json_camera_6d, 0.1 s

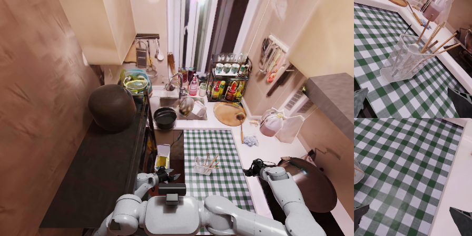R 490 338 991, -15 10 98, 92 -34 18, 82. L -9 388 1015, 80 -4 59, 59 9 -80, 83. Camera 1234, 2 -66 -75
{"right": {"position": [0.490, 0.338, 0.991], "rotation": [-0.351, -0.936, 0.037, 0.924, -0.340, 0.178], "gripper": 0.082}, "left": {"position": [-0.009, 0.388, 1.015], "rotation": [0.025, -0.995, -0.098, 0.594, 0.093, -0.799], "gripper": 0.083}}

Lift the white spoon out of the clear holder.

{"right": {"position": [0.476, 0.290, 0.983], "rotation": [-0.373, -0.926, 0.057, 0.923, -0.365, 0.123], "gripper": 0.082}, "left": {"position": [-0.009, 0.388, 1.015], "rotation": [0.025, -0.995, -0.099, 0.594, 0.094, -0.799], "gripper": 0.083}}
